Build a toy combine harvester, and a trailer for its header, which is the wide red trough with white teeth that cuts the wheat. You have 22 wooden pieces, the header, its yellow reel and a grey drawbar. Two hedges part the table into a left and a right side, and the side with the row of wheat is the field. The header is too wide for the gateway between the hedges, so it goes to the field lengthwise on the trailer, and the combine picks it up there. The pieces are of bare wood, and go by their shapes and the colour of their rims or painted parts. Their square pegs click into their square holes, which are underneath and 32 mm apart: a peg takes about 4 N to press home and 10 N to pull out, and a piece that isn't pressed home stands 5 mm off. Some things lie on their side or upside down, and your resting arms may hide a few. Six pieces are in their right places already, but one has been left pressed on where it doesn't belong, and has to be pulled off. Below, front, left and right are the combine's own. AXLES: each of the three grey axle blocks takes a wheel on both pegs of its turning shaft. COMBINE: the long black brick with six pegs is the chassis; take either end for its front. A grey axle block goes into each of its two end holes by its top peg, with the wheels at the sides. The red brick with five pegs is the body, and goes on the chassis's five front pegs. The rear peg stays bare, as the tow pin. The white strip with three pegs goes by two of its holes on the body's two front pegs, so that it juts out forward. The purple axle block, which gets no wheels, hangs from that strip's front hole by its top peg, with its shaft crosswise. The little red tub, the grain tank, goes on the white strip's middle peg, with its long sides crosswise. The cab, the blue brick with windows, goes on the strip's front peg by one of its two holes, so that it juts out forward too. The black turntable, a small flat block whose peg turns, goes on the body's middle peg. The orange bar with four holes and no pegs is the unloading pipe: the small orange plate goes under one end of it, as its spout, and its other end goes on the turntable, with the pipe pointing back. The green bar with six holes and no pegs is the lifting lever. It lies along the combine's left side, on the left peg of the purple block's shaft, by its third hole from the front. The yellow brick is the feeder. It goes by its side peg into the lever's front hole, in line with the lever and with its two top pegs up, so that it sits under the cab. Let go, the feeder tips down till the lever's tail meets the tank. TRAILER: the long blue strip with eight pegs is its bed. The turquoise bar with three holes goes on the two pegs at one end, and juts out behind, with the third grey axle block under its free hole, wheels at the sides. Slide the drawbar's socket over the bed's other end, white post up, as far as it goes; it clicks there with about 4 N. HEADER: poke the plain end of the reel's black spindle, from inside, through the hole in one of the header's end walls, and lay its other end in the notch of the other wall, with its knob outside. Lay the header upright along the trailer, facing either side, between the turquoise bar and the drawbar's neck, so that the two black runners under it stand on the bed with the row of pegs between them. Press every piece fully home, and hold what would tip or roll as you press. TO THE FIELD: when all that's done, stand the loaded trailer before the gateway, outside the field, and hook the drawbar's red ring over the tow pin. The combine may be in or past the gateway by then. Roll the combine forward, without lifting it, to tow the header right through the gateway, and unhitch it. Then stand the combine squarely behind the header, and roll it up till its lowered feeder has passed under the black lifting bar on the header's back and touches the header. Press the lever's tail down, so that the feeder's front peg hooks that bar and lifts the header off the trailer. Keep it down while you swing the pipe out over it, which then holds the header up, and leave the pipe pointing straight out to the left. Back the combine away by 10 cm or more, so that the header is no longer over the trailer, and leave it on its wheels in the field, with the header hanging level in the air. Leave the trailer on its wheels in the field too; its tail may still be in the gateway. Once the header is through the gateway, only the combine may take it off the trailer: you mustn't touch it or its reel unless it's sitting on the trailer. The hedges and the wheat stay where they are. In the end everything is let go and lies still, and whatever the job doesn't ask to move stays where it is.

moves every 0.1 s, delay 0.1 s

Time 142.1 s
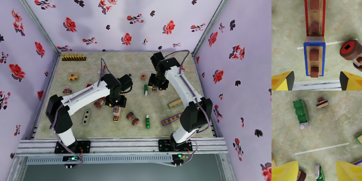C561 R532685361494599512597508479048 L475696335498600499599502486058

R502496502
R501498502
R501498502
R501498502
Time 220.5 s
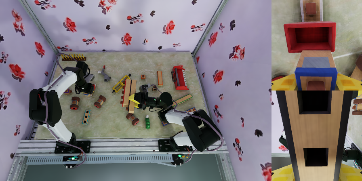C561 R492674335401492506492600497031 L424712365503600508597499477031

L498523492491498504490
L497525490491498504490
L496528489490497505490
L496528490490497505490
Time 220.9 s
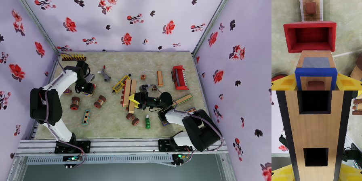C561 R492674335401492506492600497031 L424712365503600507597499477031

L496527490491497504490
L496526490491497504490
L496527490492497504490
L496528490491497504490
